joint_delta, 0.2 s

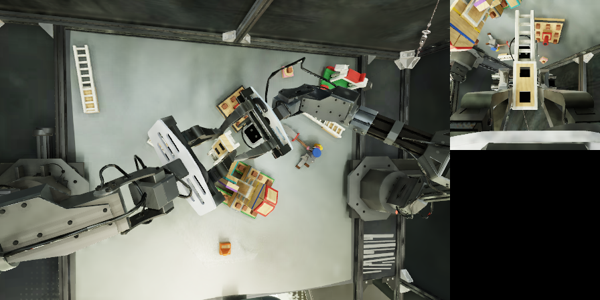R joints -34 29 9 114 77 59, 138 77 245, -50 85 18, 82 53 -20, 49. L joints 15 -24 32 12 32 152, 138 90 272, 30 -72 -63, 82 53 -21, 31. Camera 144 198 711, -3 -24 -97, 1 -97 24

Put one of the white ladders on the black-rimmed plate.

R502502500501499500501 L500500500500500500469
